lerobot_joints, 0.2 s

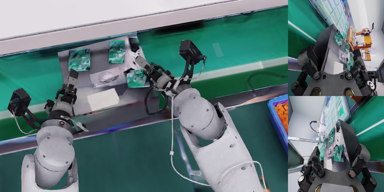R joints -48 -94 80 -62 -32 18 20, 689 -75 164, 88 30 -36, -14 -56 -82, 108. L joints 56 -96 -88 -70 37 19 -18, 675 159 165, 92 -14 -36, 23 -54 81, 114. Camera 247 36 900, 43 -9 -90, -21 -98 0
{"right_j1.pos": -48.4, "right_j2.pos": -94.4, "right_j3.pos": 79.8, "right_j4.pos": -61.6, "right_j5.pos": -32.3, "right_j6.pos": 17.8, "right_j7.pos": 20.0, "right_grip.pos": 89, "left_j1.pos": 55.9, "left_j2.pos": -96.0, "left_j3.pos": -87.5, "left_j4.pos": -70.1, "left_j5.pos": 36.6, "left_j6.pos": 19.3, "left_j7.pos": -18.0, "left_grip.pos": 95}

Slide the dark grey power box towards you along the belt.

{"right_j1.pos": -50.0, "right_j2.pos": -96.0, "right_j3.pos": 78.2, "right_j4.pos": -64.6, "right_j5.pos": -32.1, "right_j6.pos": 18.0, "right_j7.pos": 21.2, "right_grip.pos": 85, "left_j1.pos": 57.1, "left_j2.pos": -97.2, "left_j3.pos": -85.9, "left_j4.pos": -72.7, "left_j5.pos": 36.1, "left_j6.pos": 18.7, "left_j7.pos": -19.8, "left_grip.pos": 90}
